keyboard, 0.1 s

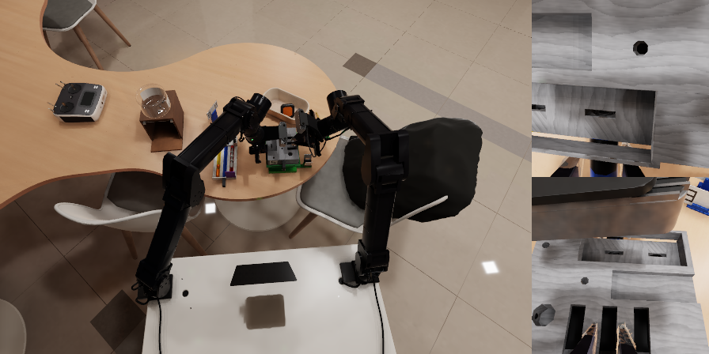R 89 822 570, -80 60 -3, -4 0 100, 14. L -23 846 564, 22 96 18, 3 17 -98, 24. Camera 927, -1 88 47, 100 1 0

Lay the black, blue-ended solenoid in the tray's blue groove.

R> f1 L> r1 x6
